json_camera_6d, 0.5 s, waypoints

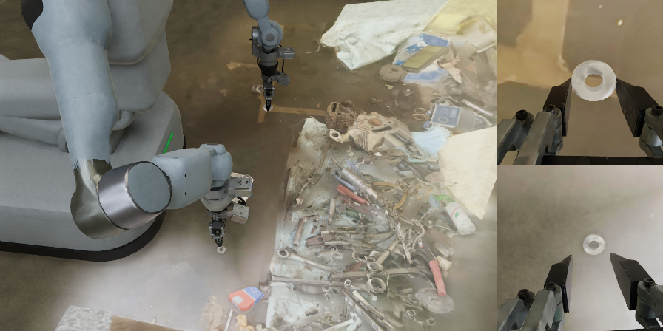R -79 207 1146, 1 71 70, -7 70 -71, 37. L 75 -235 1587, 1 72 70, 3 70 -72, 40. Camera 1000, -1 -71 -70
{"right": {"position": [-0.079, 0.207, 1.146], "rotation": [0.997, 0.044, -0.060, -0.074, 0.701, -0.709], "gripper": 0.037}, "left": {"position": [0.075, -0.235, 1.587], "rotation": [0.999, -0.030, 0.012, 0.029, 0.697, -0.717], "gripper": 0.040}}

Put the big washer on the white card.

{"right": {"position": [-0.079, 0.210, 1.144], "rotation": [0.997, 0.047, -0.061, -0.077, 0.699, -0.711], "gripper": 0.038}, "left": {"position": [0.015, -0.120, 1.444], "rotation": [0.959, 0.191, -0.207, -0.282, 0.677, -0.680], "gripper": 0.028}}
